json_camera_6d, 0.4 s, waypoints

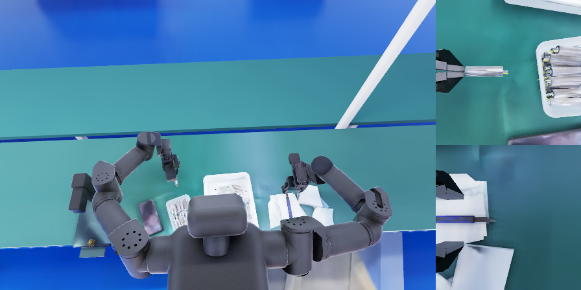R 363 228 1255, 1 52 85, 100 -4 1, 58. L -227 143 1316, 5 58 81, -97 24 -11, 3. Camera 1290, -2 -52 -85
{"right": {"position": [0.363, 0.228, 1.255], "rotation": [-0.038, -0.852, 0.523, 0.999, -0.040, 0.008], "gripper": 0.058}, "left": {"position": [-0.227, 0.143, 1.316], "rotation": [0.255, 0.780, -0.571, -0.966, 0.237, -0.107], "gripper": 0.003}}

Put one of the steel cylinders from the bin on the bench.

{"right": {"position": [0.363, 0.228, 1.255], "rotation": [-0.038, -0.852, 0.522, 0.999, -0.040, 0.009], "gripper": 0.058}, "left": {"position": [-0.241, 0.175, 1.381], "rotation": [0.037, 0.811, -0.584, -0.999, 0.043, -0.005], "gripper": 0.000}}
